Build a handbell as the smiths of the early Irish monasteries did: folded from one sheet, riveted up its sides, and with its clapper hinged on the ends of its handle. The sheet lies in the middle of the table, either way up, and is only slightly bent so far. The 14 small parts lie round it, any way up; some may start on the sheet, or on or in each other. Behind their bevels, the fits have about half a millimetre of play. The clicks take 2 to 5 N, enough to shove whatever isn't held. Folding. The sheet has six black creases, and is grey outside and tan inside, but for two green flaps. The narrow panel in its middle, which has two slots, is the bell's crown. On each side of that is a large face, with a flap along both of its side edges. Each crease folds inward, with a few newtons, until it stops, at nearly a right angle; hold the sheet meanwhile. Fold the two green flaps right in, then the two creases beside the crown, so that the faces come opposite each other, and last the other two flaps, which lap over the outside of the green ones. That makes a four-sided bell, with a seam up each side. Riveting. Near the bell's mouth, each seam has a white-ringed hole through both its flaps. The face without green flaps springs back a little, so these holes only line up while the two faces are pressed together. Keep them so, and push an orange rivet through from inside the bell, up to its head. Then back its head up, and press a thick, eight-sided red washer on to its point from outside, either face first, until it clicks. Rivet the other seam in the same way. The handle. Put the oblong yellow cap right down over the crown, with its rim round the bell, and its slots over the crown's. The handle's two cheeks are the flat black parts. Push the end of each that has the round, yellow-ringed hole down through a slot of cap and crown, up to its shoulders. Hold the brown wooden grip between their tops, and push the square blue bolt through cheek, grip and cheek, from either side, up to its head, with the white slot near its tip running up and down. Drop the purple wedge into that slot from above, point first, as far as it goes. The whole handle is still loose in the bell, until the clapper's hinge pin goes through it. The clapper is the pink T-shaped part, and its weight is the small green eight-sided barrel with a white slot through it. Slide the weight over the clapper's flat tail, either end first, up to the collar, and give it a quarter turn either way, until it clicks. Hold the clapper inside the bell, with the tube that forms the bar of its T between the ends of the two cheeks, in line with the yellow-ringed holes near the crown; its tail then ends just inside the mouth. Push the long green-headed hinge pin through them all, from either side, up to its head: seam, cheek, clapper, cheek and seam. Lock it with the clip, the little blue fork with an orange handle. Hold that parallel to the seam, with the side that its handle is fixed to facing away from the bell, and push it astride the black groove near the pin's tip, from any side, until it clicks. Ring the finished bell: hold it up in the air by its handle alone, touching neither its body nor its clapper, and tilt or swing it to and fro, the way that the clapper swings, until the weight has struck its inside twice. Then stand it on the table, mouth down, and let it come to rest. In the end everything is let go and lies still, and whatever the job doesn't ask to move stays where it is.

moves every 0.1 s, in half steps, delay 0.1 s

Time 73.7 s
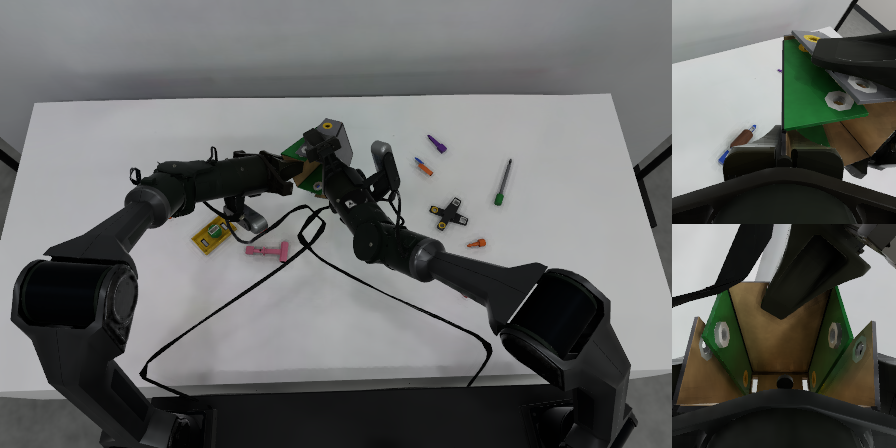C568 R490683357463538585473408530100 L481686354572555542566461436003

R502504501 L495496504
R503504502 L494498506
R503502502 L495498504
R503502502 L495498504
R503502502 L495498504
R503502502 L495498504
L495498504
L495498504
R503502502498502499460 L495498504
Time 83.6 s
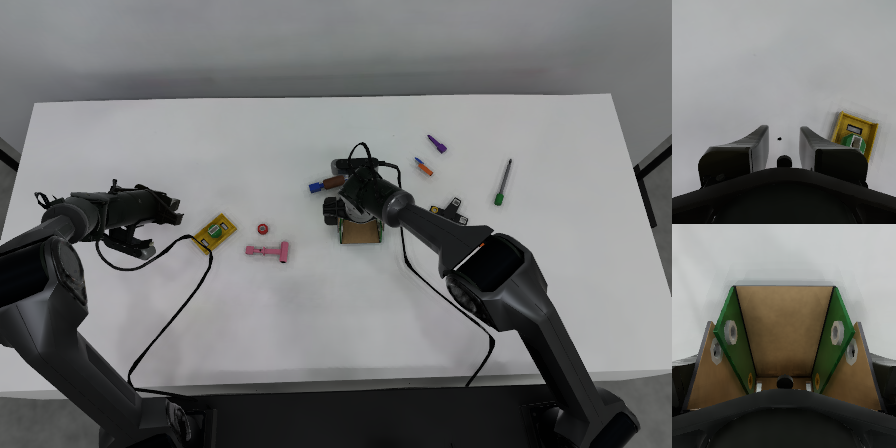C568 R508734350504596526400504498089 L413719352523586546591498459026

R494502498 L458528492
R494500498501500503514 L470534502497502501500
R496500500501500503511 L478546508
R496500500502500501509 L489536510
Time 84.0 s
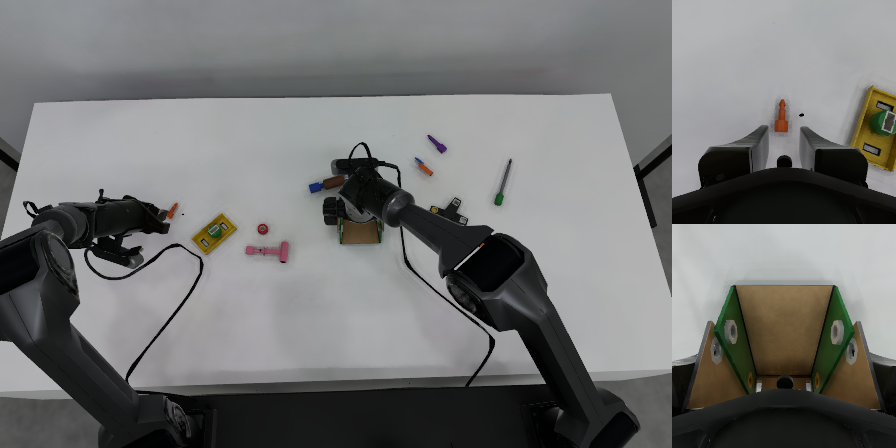C568 R508734350503596526400504498094 L405727350521588543592497461026

L495516508
R498474492 L495498511
R498446484498498499500 L494490513
R500426478 L494490513
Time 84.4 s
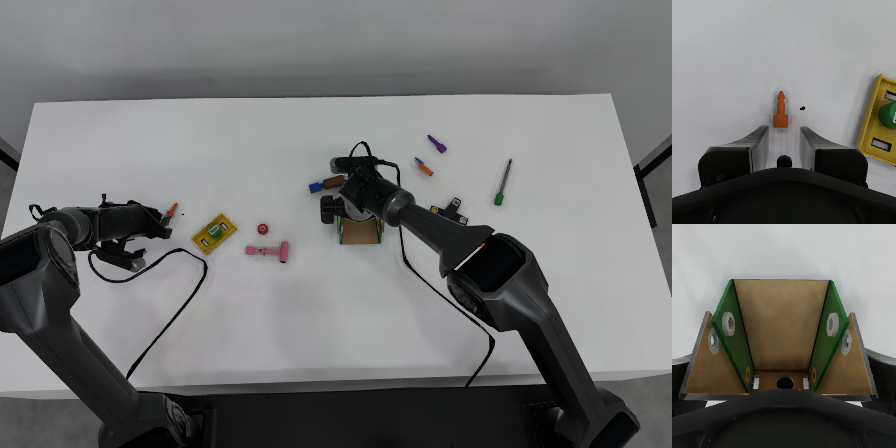C568 R507731351501596528400502498098 L405731350523588542591496459026

R503422476 L495492511
R512426474495502497500 L497494508
R520430477492504497500 L500496504
R546452480486512500460
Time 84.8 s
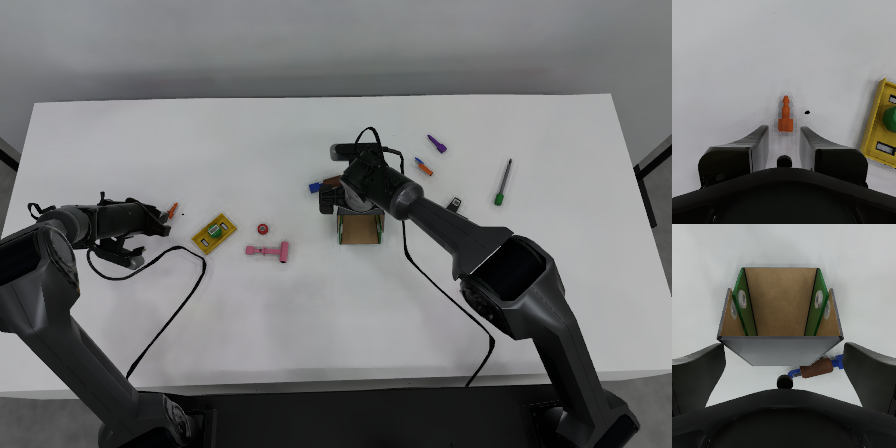C568 R508716349501596528400501499098 L404730351522588543591497459026

R571474482480518501460
R587490487477522502460
R596498481473526502470
R593498474472526503483
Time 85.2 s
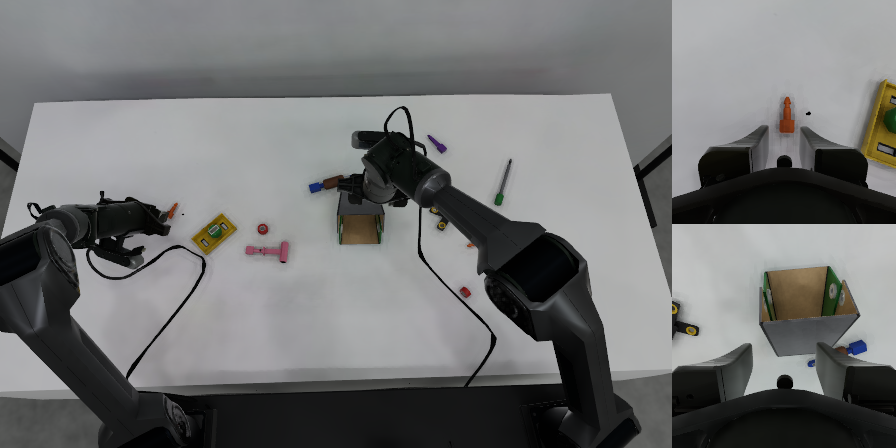C568 R517711348500598521400498509046 L404730351522588543591497459026

R581498471473522504495
R581500466475522505500
R581502462472524506500
R571506463475522505500
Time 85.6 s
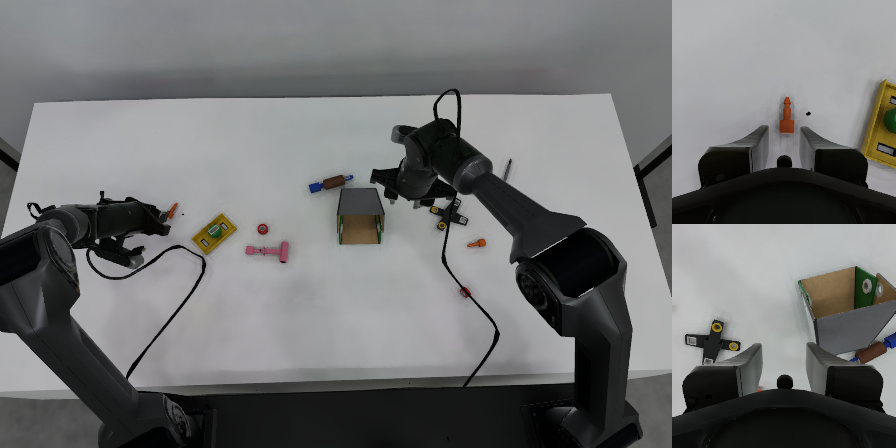C568 R530709346498599510403495523035 L404730351522588543591497459026

R570512457472522506500
R572516451470524509500
R561516453474520507500
R561522449473522509500
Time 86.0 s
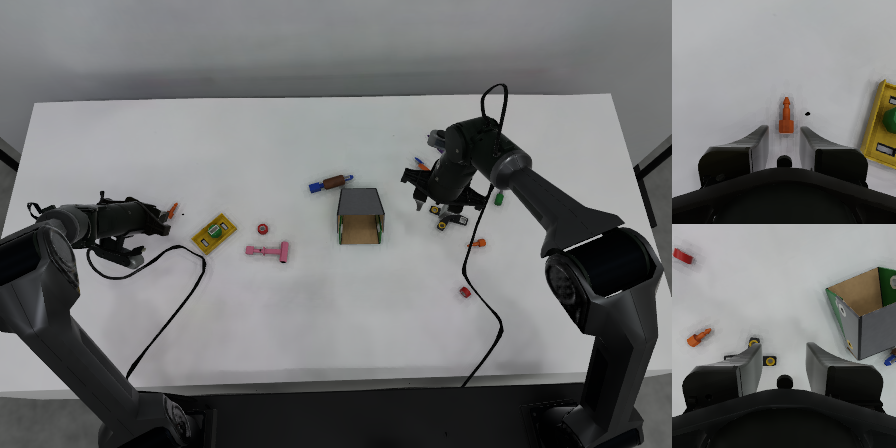C568 R542710341493600499407494537035 L404730351522588543591497459026

R562526445470524509500
R551524450474520507500
R549528446473522509500
R550532437472524510500
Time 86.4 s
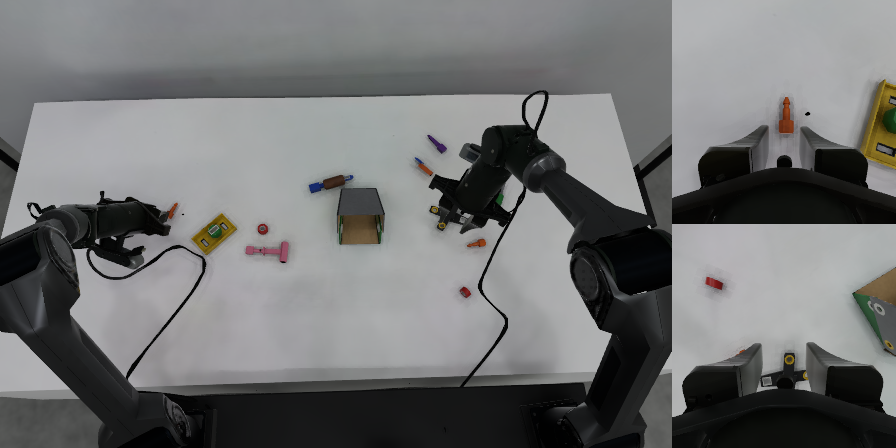C568 R552713335487598488414495550035 L404730351522588543591497459026

R541528443475520510500
R540532442475522510500
R538534437474526512500
R530528446477522509500
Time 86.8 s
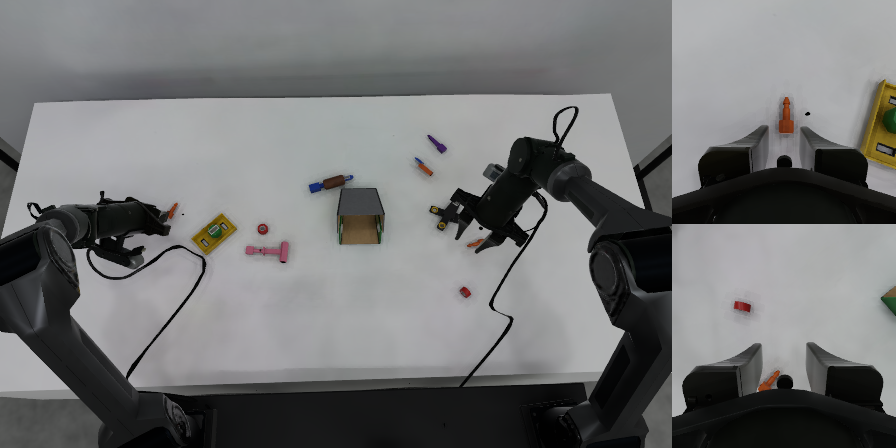C568 R560718326478595477423498563035 L404730351522588543591497459026

R523534446480520509500
R515536448482518510500
R513538447482518510500
R509532456483516508500
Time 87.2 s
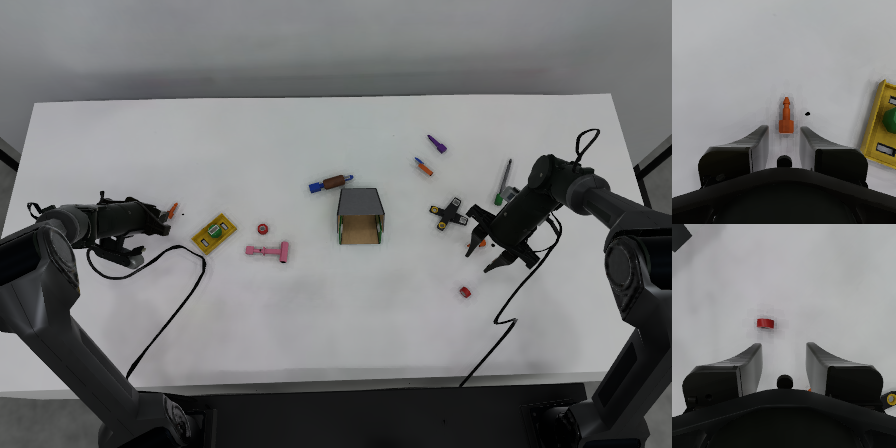C568 R564722319472592472430500571035 L404730351522588543591497459026

R501534465488510504500
R495534471491504503500
R493534474492502502500
R493530474492500502500
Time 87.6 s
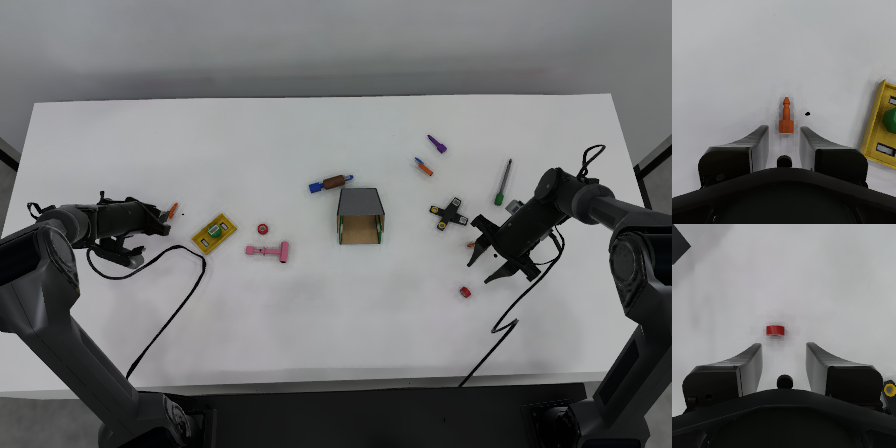C568 R564726316468590471434500575035 L404730351522588543591497459026

R492528476492500502500
R492526476492500502500
R492526476492500502500
R493526474492500502500
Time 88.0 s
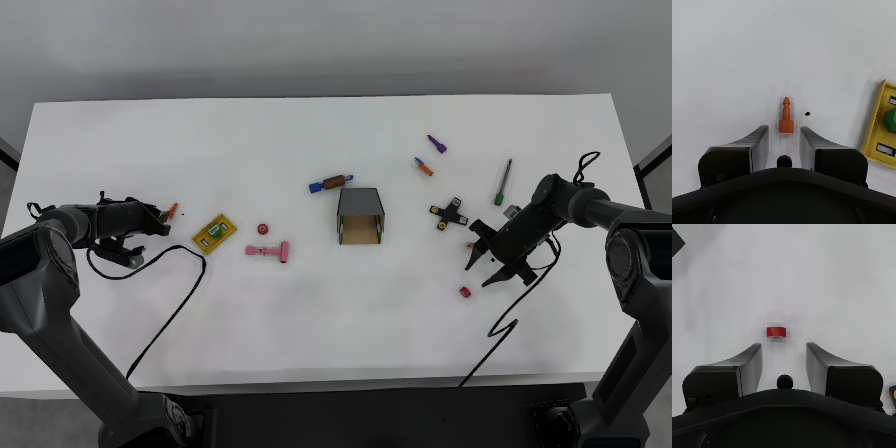C568 R564729315467590472435500576035 L404730351522588543591497459026

R495520475493498500500
R495514478493498500500
R494510480492498502500
R494508480492498502500
